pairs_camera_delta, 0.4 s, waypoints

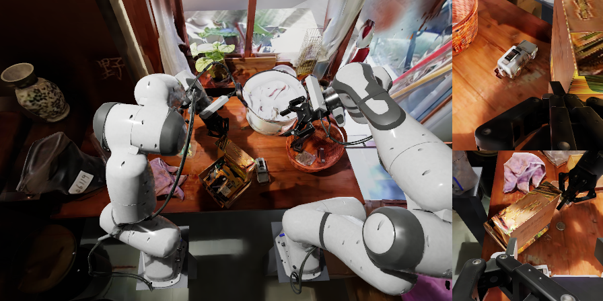R 208 -95 902, -75 36 55, -5 -86 50, 88. L 4 -47 1101, 58 77 28, -70 64 -31, 0. Camera 1105, 0 -50 -87

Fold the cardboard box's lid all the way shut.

R: position x=+1 y=+0 z=+0 rotation rx=-0.2 ry=+0.2 rz=+0.0 grip=+1 | L: position x=-40 y=+43 z=-25 rotation rx=+0.7 ry=+1.4 rz=-0.3 grip=+1
